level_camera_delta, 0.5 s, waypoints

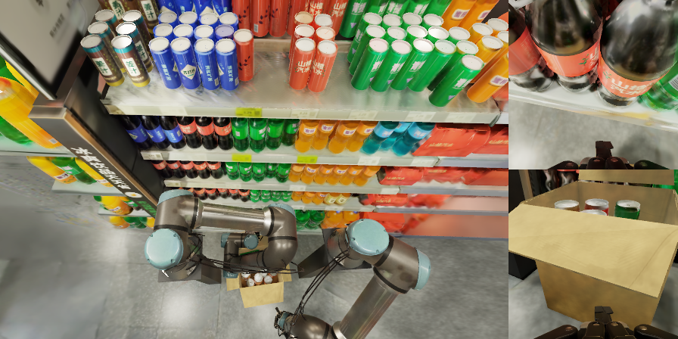R 138 1734 -64, -42 55 72, 86 0 50, 1. L -34 1594 357, -6 94 33, 99 0 17, 0. Camera 2001, 0 89 45, 100 0 0

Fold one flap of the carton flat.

R500500500500500500499 L515507390500500500500
